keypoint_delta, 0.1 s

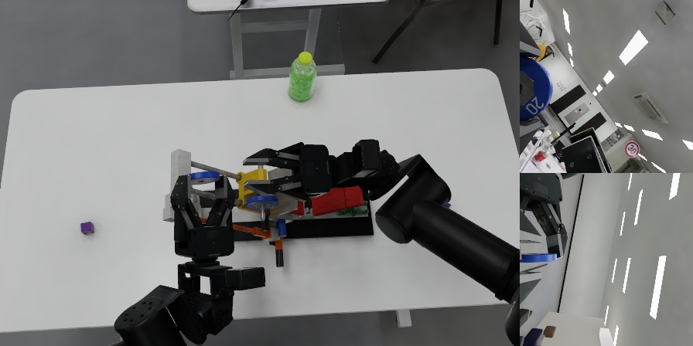R -11 763 302, -97 -22 -11, -6 -19 98, 29. L -91 774 293, -2 -32 95, 78 58 22, 62. Camera 1107, 0 93 37, 100 0 0

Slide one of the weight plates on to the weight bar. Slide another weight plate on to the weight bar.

R483491509503501488498502479 L500500500468476491532524509
